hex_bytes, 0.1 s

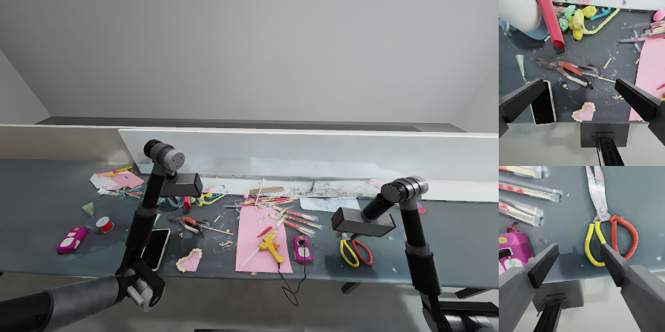R 365 612 329, 0 99 13, 99 2 -17, 47. L -244 532 429, 0 98 21, 100 0 0, 82. Base. Camera 711, 0 63 77, 100 0 0

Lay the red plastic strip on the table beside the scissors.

7E56998067F27D58D9705800800800800800800030800800800
